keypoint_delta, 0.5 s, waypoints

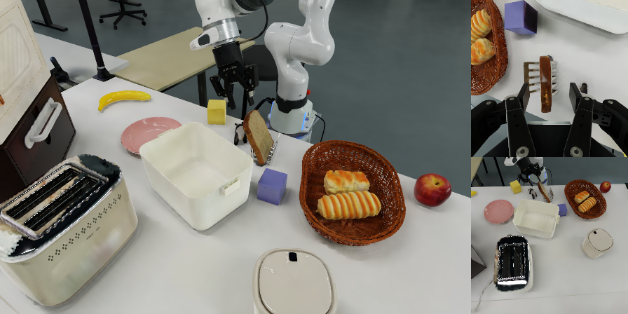R 19 463 777, 28 88 -38, -86 41 32, 56. Camera 626, 0 65 76, 100 0 0

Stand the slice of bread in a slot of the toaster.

R511508511500495493507494485
